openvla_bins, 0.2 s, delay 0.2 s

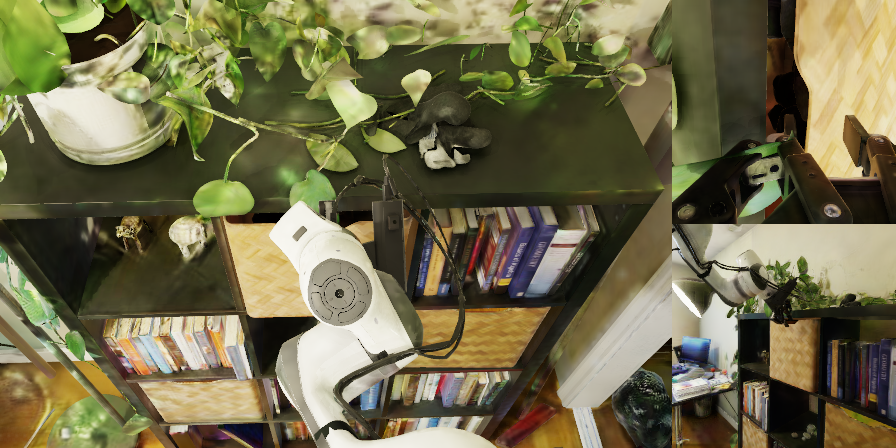R -12 20 936, -4 -16 99, 5 99 16, 39. Camera 1076, 0 -60 -80

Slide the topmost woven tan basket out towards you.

128 129 131 128 128 128 114
